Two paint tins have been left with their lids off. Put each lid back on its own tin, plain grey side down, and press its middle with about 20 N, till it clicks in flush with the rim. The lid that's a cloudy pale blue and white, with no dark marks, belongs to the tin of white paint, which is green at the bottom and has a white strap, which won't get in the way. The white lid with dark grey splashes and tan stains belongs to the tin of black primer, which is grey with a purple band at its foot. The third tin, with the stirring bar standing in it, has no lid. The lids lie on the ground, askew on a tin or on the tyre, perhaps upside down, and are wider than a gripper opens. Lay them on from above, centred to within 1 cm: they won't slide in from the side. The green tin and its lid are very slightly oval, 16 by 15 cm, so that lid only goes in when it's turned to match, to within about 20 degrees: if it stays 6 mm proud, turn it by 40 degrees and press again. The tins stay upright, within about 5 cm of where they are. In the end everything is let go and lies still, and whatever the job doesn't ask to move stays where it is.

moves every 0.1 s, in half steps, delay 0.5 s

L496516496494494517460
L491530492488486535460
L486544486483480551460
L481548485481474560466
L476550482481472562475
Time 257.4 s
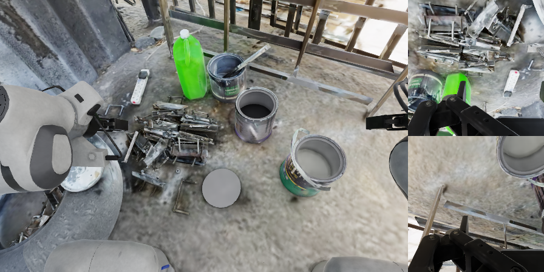C558 R595635332504587549400501507088e567592184 L413638344504589546400500508087e417591195

L473548482479470564485
L472546480479470564494
L473544482481470562500
L474542483481472562500
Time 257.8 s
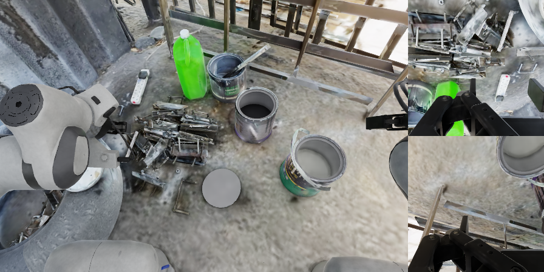C558 R595635332504587549400501507088e567592184 L413642343489590542401485505060e421590196

L477540486481472562500
L479536487481472562500
L483532492481472562500
L487530496482474561500
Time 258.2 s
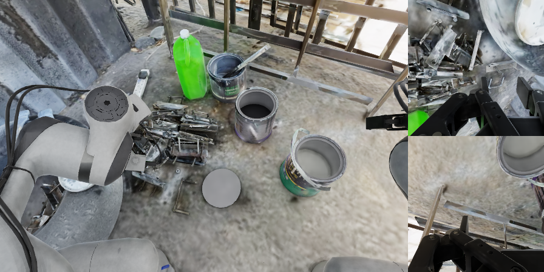C558 R595635332504587549400501507088e567592184 L411650340456585529411455496040e433586202

L490532499482474561500
L494532503483474557500e527442681
L497532506485476552500e504442701
L501530510486478545500
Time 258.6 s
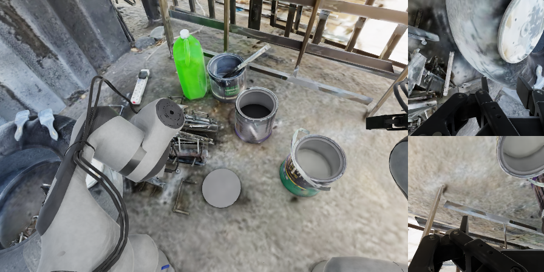C558 R595635332504587549400501507088e567592184 L408658336429569515430429492040e444581212

L503530511488480538500
L504526513489482531500
L506522514493486521500
L506516514497488511500
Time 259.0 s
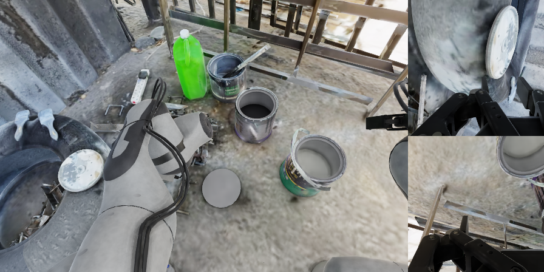C558 R595635332504587549400501507088e567592184 L405663333410543500457410492040e452576230

L502510513499490513500
L499502510499490521500
L480504500496490533500
L462514496493488541500
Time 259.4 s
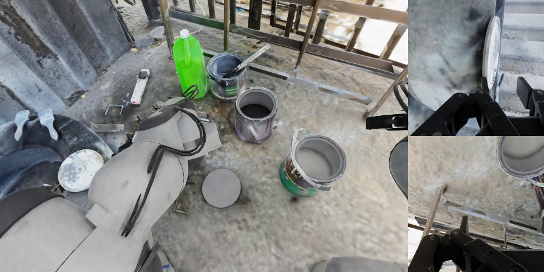C558 R595635332504587549400501507088e567592184 L404667332403522491479402497040e451570253

L466510500493492535500
L475504506493496527500
L490496510494498517500
L500496511497498509500
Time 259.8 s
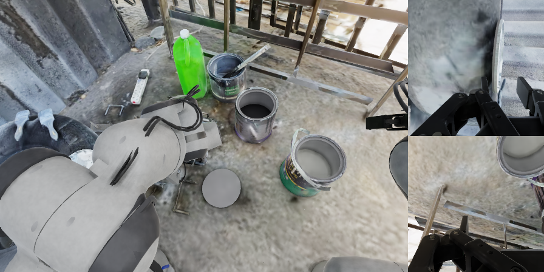C558 R595635332504587549400501507088e567592184 L403672332403517484483401499040e450571267

L504498510
L504498510
L506498511
L504498510
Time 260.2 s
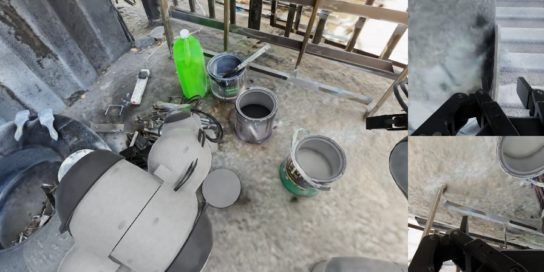C558 R595635332504587549400501507088e567592184 L398673330402503480497400500040e465579268

L504498510
L504498510
L504498510
L504498510
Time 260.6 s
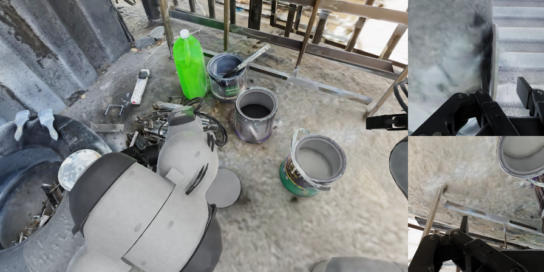C558 R595635332504587549400501507088e567592184 L398673330402501480499400500040e468581268

L503498508
L503498506
L503500503
hold
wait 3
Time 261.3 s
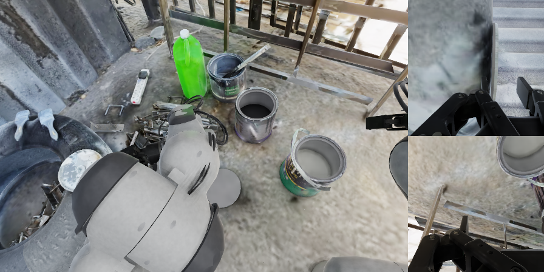C558 R595635332504587549400501507088e567592184 L398673331402501479499400501040e469582268

hold
hold
hold
hold
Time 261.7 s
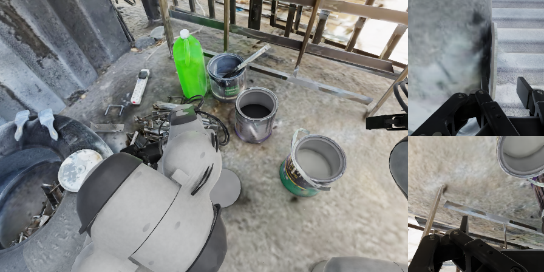C558 R595635332504587549400501507088e567592184 L398673331402500479499400501040e470582268

hold
hold
L493500501500500500490
L487502502500500500490
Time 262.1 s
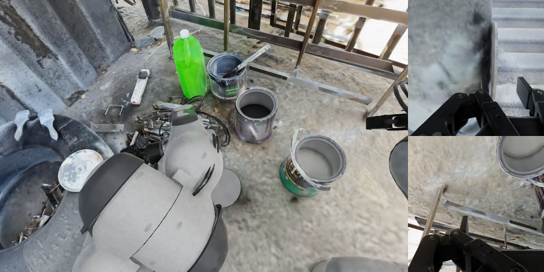C558 R595635332504587549400501507088e567592184 L398673332402500479500400501040e470583268

L482502502500500500493
L482502502
L480500500
L477500500
L475500500
L475498500
L472498500
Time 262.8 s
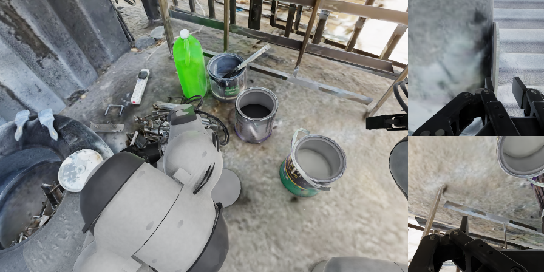C558 R595635332504587549400501507088e567592184 L398673332402500478499400501029e471583269

L470496502
L467496502499506501500
L470494502499506501500
L470494499
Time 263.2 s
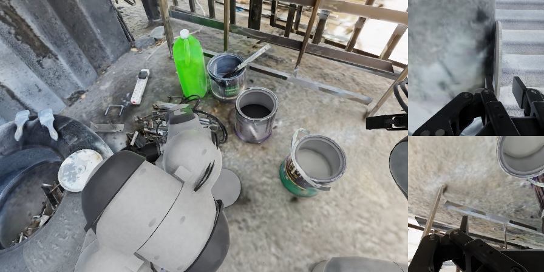C558 R595635332504587549400501507088e567592184 L396674332403501477499400501030e471583270

L470496499
L469496497e496496496
L472496497
L472494497
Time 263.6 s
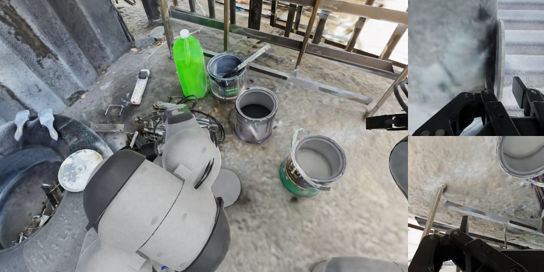C558 R595635332504587549400501507088e567592184 L394675332403501477499400501030e471584270

L472494497
L470494496497506503500
L473494496499506501500
L472494495
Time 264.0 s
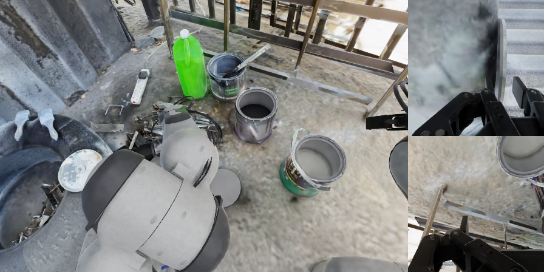C558 R595635332504587549400501507088e567592184 L391675332403501477499400501030e471584271

L470494496
L469494495
L473496493
L480496494
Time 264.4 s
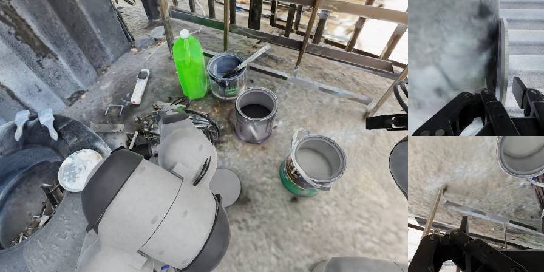C558 R595635332504587549400501507088e567592184 L389675331403501477499400501030e471584271

L484498496
L489498497
L489498497
L489498497
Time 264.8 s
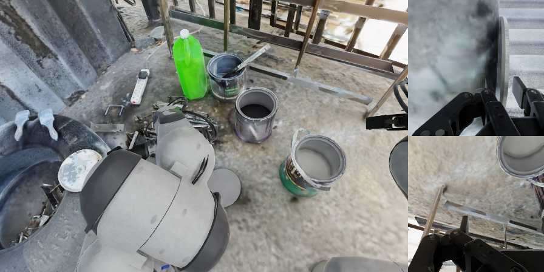C558 R595635332504587549400501507088e567592184 L386674331403501477499400501030e471583271

L489498497
L489498497
L491498494
L497500494
L501500496
L504502496
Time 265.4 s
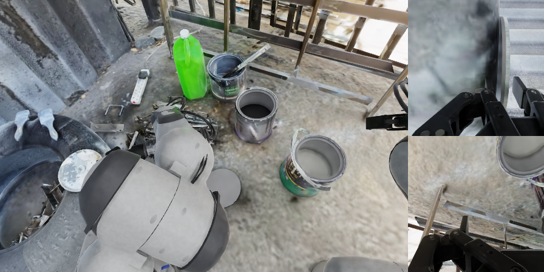C558 R595635332504587549400501507088e567592184 L385674331403501477499400502030e470583271

L503502497
L503502497
L503502497
L504502496
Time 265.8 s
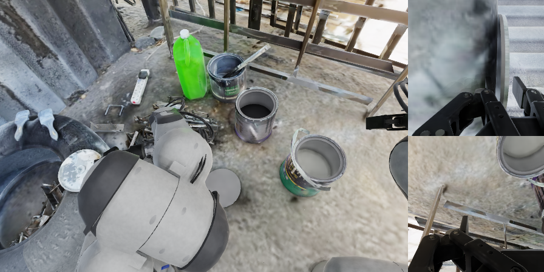C558 R595635332504587549400501507088e567592184 L383674331402500479500400503030e470583271

L504502496
L504502496
L503502497
hold
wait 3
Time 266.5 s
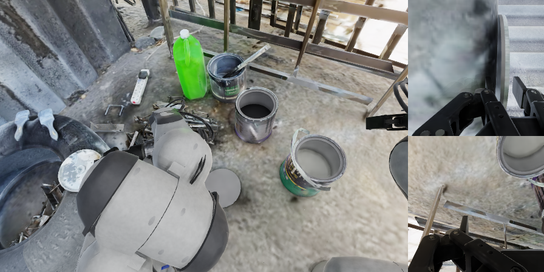C558 R595635332504587549400501507088e567592184 L383674331402500479500400502030e470583271

hold
hold
hold
hold
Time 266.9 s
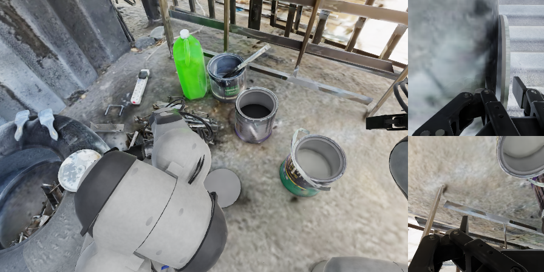C558 R595635332504587549400501507088e567592184 L383674331402500480499400502030e470583270

hold
hold
R500500500500500500460 L501498499500498503470
R500500500500500500460 L501498499500498503470
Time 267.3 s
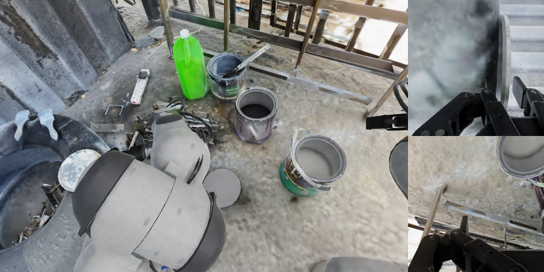C558 R595635332504587549400501507088e567592184 L384674331402501480499400501030e469582270

R500500500500500500460 L501498499499498501473
R500500500500500500460 L500498500499498501483
R500500500500500500460 L500502500500498500491
R500500500500500500460 L501504501500498500492
R500500500500500500460 L500504500500498500492
